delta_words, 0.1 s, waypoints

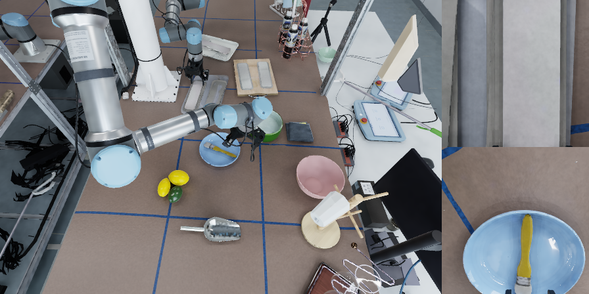R 28 886 640, -38 91 20, -47 0 -88, 40. L -141 979 1137, -3 100 1, -98 -3 18, 68. Camera 1007, 0 83 56, 100 0 0

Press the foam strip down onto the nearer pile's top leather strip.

R left 30 away 70 tipnear 1 ccw 18 tipright 4 close 1 L right 4 up 69 away 24 tipaway 0 close 1
